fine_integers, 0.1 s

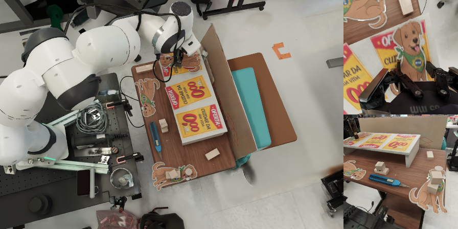R 630 262 91, 1 1 -100, 29 96 1, 62. Camera 459 -324 1159, 7 30 -95, 98 -21 1
63012,26214,9091,4623,30941,152,6231

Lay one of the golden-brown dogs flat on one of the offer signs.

63081,26090,9050,4648,31085,-4,4773
